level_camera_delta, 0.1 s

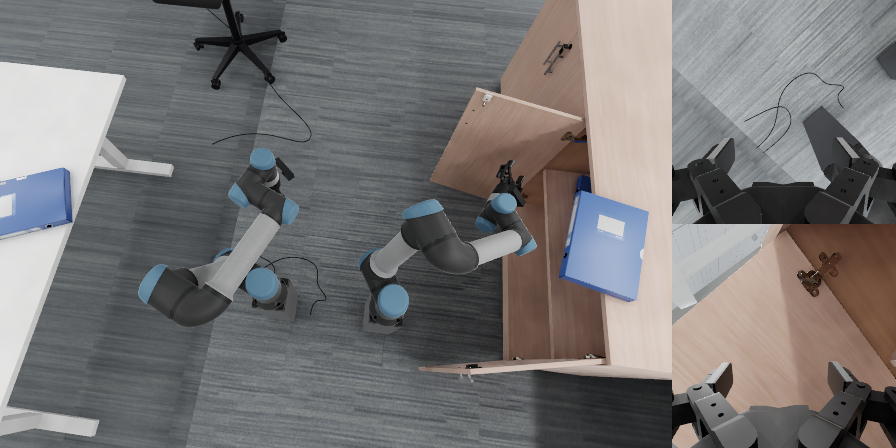R 727 1453 739, 55 2 83, 63 64 -44, 85. L -238 1431 611, -1 100 -3, 64 -2 -76, 85. Camera 2183, 0 94 33, 100 0 0

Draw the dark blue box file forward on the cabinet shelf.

R574564427470532493500 L500500500
